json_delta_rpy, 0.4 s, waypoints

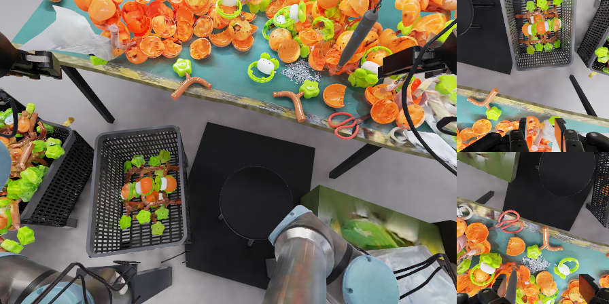R 372 -375 1140, 45 0 -89, 2 100 1, 88. L 437 308 1109, 48 -2 -88, 4 100 0, 37. Camera 82 -12 1490, 39 -6 -92, -8 -100 3

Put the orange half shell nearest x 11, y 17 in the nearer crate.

{"left": {"position": {"x": 110.2, "y": -95.6, "z": -84.0}, "rotation": {"roll": 0.3, "pitch": 0.0, "yaw": -3.3}, "grip": 0.41}}
